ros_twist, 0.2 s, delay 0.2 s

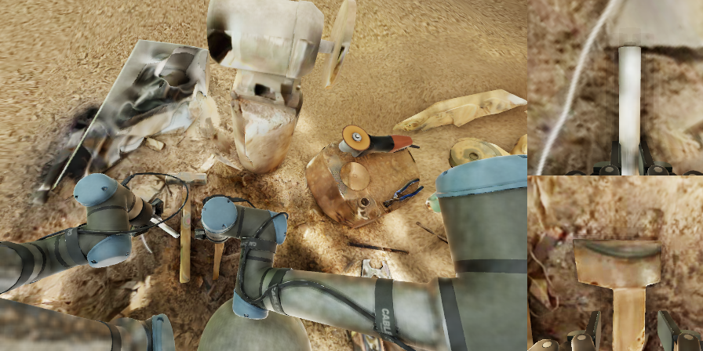R 293 234 36, 3 13 -99, 0 -99 -13, 52. L 360 447 33, 0 -3 -100, 81 -59 2, 16. Camera 166 129 796, 41 -8 -91, -9 -99 5

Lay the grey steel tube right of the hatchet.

right_twist: {linear: {x: 0.018, y: -0.221, z: 0.191}, angular: {x: -0.05, y: 0.03, z: -0.28}}
right_gripper: {position: 0.051}
left_twist: {linear: {x: -0.017, y: -0.042, z: 0.169}, angular: {x: 0.02, y: -0.01, z: -0.14}}
left_gripper: {position: 0.000}
